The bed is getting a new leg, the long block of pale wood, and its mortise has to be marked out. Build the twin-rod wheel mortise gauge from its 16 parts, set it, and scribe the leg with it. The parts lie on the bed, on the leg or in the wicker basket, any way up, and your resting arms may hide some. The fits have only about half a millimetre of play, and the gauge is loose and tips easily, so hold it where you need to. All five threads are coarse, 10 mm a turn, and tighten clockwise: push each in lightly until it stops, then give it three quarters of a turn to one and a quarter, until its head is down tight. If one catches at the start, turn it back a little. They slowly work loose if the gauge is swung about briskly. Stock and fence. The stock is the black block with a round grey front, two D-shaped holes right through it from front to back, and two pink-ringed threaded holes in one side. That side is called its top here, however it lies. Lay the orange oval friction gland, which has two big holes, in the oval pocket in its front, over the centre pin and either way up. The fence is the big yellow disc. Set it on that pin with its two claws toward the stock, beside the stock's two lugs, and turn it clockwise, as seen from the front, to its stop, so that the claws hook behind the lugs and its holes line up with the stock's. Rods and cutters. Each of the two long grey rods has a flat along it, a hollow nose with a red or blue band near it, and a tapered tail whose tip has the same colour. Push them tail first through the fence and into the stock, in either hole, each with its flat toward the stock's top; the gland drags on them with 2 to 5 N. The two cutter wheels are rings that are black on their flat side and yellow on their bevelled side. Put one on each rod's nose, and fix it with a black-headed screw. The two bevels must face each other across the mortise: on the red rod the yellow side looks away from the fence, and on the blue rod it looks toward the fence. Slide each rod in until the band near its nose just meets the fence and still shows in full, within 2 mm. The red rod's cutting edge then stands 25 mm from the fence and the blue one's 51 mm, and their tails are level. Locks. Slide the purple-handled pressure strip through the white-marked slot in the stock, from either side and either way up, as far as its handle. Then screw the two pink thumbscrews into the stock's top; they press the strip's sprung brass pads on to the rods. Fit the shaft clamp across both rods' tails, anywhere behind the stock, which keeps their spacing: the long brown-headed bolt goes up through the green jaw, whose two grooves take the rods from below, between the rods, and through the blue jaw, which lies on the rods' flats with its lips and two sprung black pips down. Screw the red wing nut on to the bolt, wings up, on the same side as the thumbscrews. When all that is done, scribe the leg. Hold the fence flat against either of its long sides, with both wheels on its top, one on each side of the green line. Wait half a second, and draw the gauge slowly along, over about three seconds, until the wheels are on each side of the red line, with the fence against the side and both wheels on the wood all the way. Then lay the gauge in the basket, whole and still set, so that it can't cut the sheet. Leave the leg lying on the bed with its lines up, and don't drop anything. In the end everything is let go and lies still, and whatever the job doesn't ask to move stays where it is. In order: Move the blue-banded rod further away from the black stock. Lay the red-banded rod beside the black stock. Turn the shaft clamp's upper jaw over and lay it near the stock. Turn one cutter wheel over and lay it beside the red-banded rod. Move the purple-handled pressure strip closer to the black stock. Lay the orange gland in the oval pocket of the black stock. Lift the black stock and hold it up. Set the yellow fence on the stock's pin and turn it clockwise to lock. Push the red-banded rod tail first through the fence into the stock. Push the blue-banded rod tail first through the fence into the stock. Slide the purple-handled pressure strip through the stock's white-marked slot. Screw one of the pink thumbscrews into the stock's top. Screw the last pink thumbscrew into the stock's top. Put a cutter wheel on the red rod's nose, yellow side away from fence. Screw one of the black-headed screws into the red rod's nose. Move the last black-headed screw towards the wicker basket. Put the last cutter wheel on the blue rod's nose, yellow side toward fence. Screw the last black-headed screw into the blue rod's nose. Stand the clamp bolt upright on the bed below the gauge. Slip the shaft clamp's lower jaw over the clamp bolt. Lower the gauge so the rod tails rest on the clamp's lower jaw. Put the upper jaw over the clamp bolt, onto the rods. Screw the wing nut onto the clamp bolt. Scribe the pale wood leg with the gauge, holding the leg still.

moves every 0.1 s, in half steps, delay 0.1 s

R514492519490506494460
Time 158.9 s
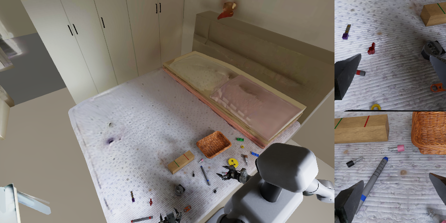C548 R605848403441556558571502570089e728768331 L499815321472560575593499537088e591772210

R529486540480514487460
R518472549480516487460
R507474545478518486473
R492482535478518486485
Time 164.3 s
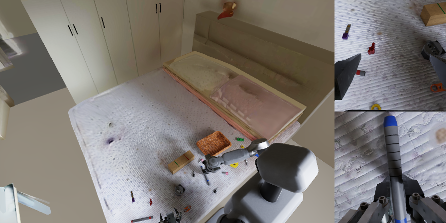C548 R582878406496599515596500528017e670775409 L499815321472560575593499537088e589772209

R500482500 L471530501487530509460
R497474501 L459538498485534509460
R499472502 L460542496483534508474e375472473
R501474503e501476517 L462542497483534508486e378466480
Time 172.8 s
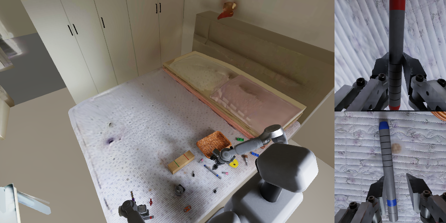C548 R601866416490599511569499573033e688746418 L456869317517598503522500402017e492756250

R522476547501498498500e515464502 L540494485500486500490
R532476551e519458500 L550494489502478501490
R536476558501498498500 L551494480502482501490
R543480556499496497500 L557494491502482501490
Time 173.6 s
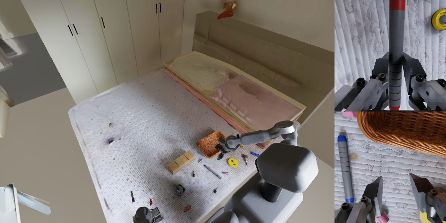C548 R615857434491599508565500576039e698733416 L477868312514599508550500413017e495746236

R560486552500496496500 L566498516502480501490
R560486547 L564496522503482499490
R564488545500496496500 L563496523501480498490
R563492542e505452496 L561496527503482499490
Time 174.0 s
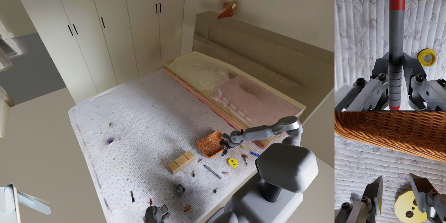C548 R626855442492599507562500578039e700722416 L490868315512599510563500423017e496746234

R564492541500498496500 L564498533503484499490
R566494537499496497500 L565498536502482501490
R543496522 L541496528503490499490
R539498520 L534494524503492499490e510524499
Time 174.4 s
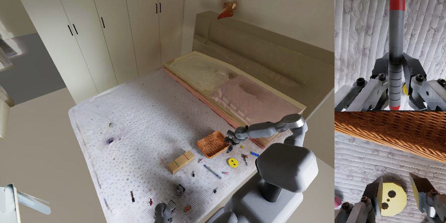C548 R638854449493600506560499580039e702716414 L502868321510599513573501431017e497749234

R543498518499498497500e502476497 L532496528502486501490e511532502
R554500523499498497500e500474496 L549498535504488498490
R550498522 L542496531501490498490
R545500519501498498500 L533496530500490500490
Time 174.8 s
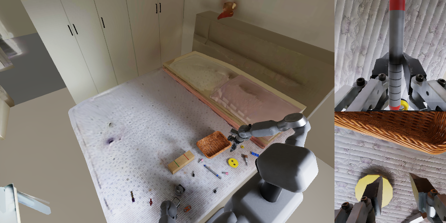C548 R647854452494600505558499581039e703712413 L510868326510599514578501438017e498754236

R544502513e501484498 L534496533503490499490
R544502513499498497500e494480501 L531498529502490501490
R549500517 L527498522497490505490e412392620
R549502517499498497500 L528496527496488507490e424404632
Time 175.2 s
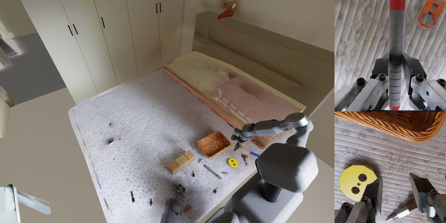C548 R656854455495600504556499583039e704710412 L518868333512598518582500443017e493750245

R555506514e498484499 L530498528496486507490e440424628
R564508512498498499500e496480500 L531498534496484507490e458446623
R575506512498496496500 L535498539497488505490e477476599
R577508513500496496500 L543498548501490503490
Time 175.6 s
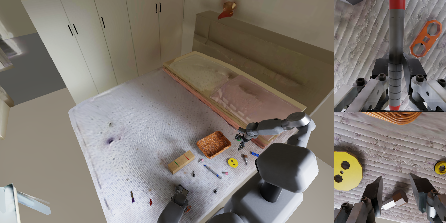C548 R667855456496600503554500584039e705708411 L526868341508598517588501453017e483740266

R575510509e506494494 L546498550502488501490
R568512505498498499500e502494497 L546498548501488498490
R573512504 L543498551503488499490
R572512505499498497500 L542500557503488499490
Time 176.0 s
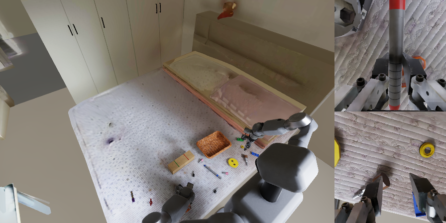C548 R681857458497600502552500586039e707707409 L536868351506598518592501461017e483743281

R571514500 L542500553501490498490e509514565
R569514499499498497500 L537498554503488499490e511510569
R571518495 L533500556502488501490
R568518493499498497500e532524475 L533502552502490501490
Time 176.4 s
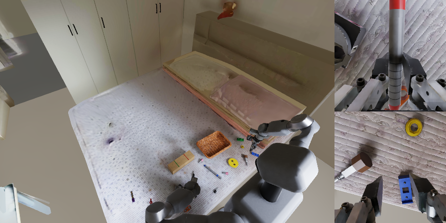C548 R695860457498600501550500587039e710709407 L545868361506598520595501469017e485747293

R564518488e536528473 L529504551503492499490
R550518489500500500500 L524508541501492498490e515494559
R542514493 L515506536502494501490e512482560
R538512493 L503504528501498503490
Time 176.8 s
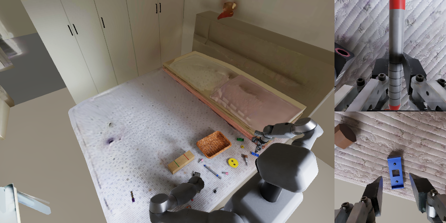C548 R706864455500600501548500588039e715713403 L552869370506598521597500475017e488750304

R523508493e517514485 L501514517
R509504496e517512485 L500520512e509486534
R496500502 L503518507e509476541
R496496507 L495514504
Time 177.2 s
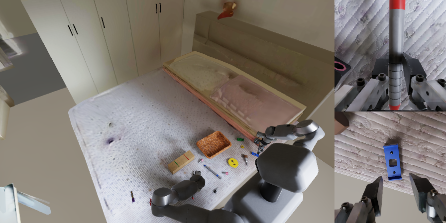C548 R711865454500600500548500588039e717715401 L554872374505598521597500476017e491749312

L495512504
L498508503e507482526
L499510502e507476530
L493510500
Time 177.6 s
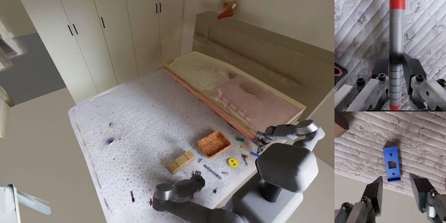C548 R710865454500600500548500588039e717715401 L554875374505598521597500476017e492746316

Re507506493 L494512498
Re507506493 L497508501
Le505488515
Le503486514
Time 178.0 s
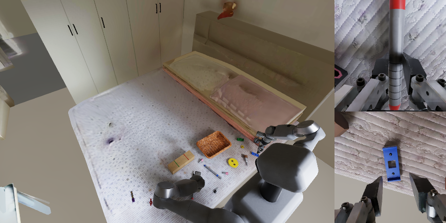C548 R710865454500600500548500588039e718716400 L554876374505598521597500476017e493745319

hold
hold
hold
hold
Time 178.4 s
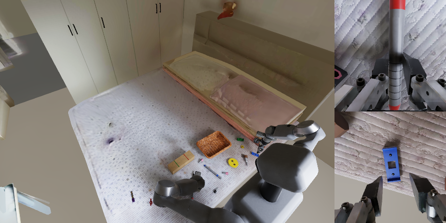C548 R710865454500600500548500588039e718716400 L554877374505598521597501476017e493744320

hold
L500498500500498500514
L500498500500498500512
L499498502502500501509
hold
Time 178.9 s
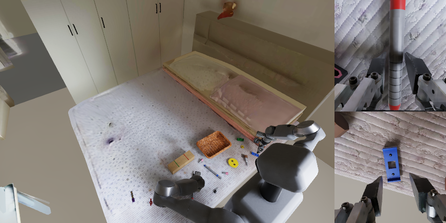C548 R710865454500600500548500588039e718716400 L553877374505598521597501476026e493744320

hold
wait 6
R498518499
R494534498500498500500
R501530491
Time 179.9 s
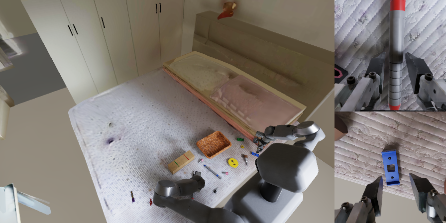C548 R709867455499600501548499588039e718717401 L553876374504598521597501476028e493744320

R506528490
R499526497498498499500
R500526496
R503520495
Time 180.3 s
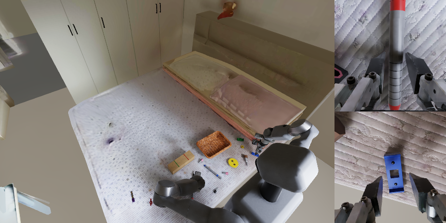C548 R708872455499600500548500588039e712719406 L553876374504598521597501476028e493744320

R503518495
R501516498
R501516498
R501518498
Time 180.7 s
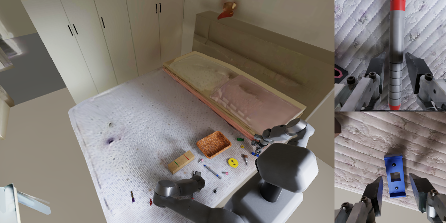C548 R709875454500600500547500588039e709720409 L553876374504598521597501476028e493744320

R502516497
R502508497500498500468
R501504498500498500468
R499502497500500500477
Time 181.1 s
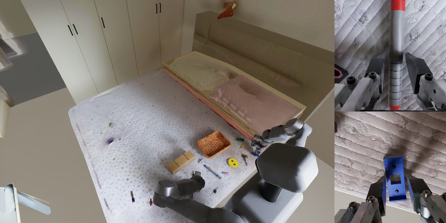C548 R709877454500600500547500588027e707721411 L553876374504598521597501476028e493744320

R501502498500500500485
R501502498500500500485
R499502497500500500485
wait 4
R501484498 L499486497
R501464498 L499472494
R488452497 L500462493
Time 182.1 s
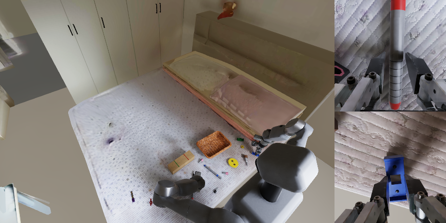C548 R710875454501600500546500589023e709720409 L553875374504598521597501476028e493742320

R475450498 L503458495
R445458494496502514490 L503458499501502498540e494456506
R424466490491504522490 L502460501501502498540e496452510
R437472491491502518490 L498468499500502500539
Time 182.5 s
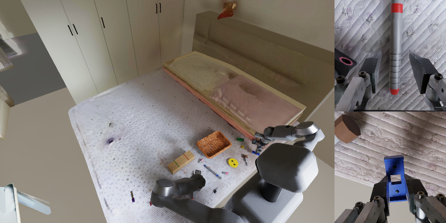C548 R704866452496600497547505588023e719719400 L553867373504597522597501476048e491736318

R441476489492502516490e517514480 L503466502506508499520
R435478483491502518490e514514485 L501460506508512498509
R427476485490502520490 L501456506508512498500e494454494
R455484493494500510490 L502474504504508500500e501462506
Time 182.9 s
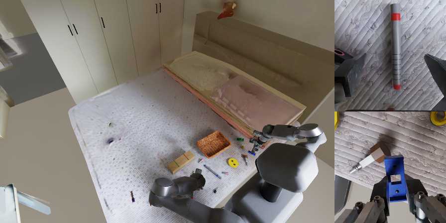C548 R691862448483598490548517586023e721720397 L553859375507596526596501471077e489729317

R459484490494500510490e499500502 L500474504504508500500
R442482480490502515490e500502500 L504464509508512498500
R431478478489502517490 L500456512510514499500
R459486486494500510490 L501474506506508499500
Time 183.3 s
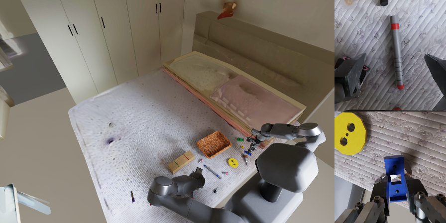C548 R680857446473595484547527584023e720719398 L553852377509595531593503464077e488722316

R458486488494500510490 L501476506506508499500
R442480480490500515490 L502466508508512498500e500460493
R433476479489500517490 L500458512510514499500e499454490
R459488486494500510490 L498476506504508500500
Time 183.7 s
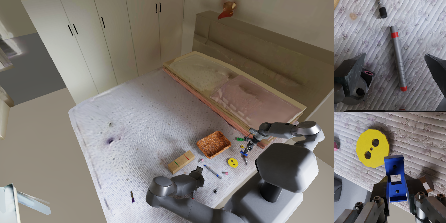C548 R669853443464591479545536582023e718718400 L553845379512593536590505457077e488716313

R462488485494498510490 L500478504506508499500
R443480481490500515490 L501468510508512498500
R435478480490502515490 L499462513510512499500
R460488484493500507490 L500476507506508499500
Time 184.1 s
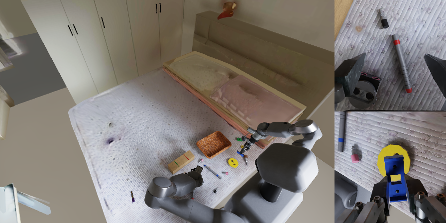C548 R659850440455586475541545579023e715717403 L553839382515590540587507450077e487711310

R460488482492498509490 L500480504504508498500
R443480481490500515490 L501472510508512498500
R435478480489500517490 L498466515510512499500
R462488485494500510490 L500480504504508500500
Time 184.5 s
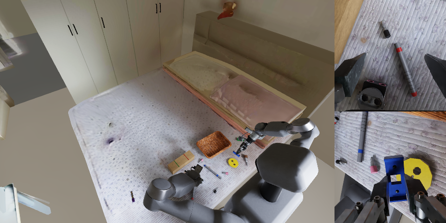C548 R648846437447579470537554576023e713716406 L553833384520588544583509444077e486707307

R462490485492500509490e494508506 L498480506506508499500
R445482479489502514490 L502474508508512498500
R434478477489502517490 L496470514510512499500
R460488484494500510490 L500482507504508500500
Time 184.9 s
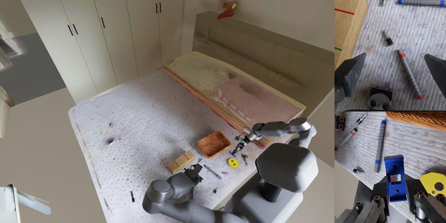C548 R638842434439572466533562571023e710717408 L553827386524585548578513439077e486704303

R459488483494498510490 L498482506504508500500
R443480481490500515490 L501476510508512498500
R434478477489500517490 L498470515510512499500e494496472
R461490483494500510490 L496484507506506499500
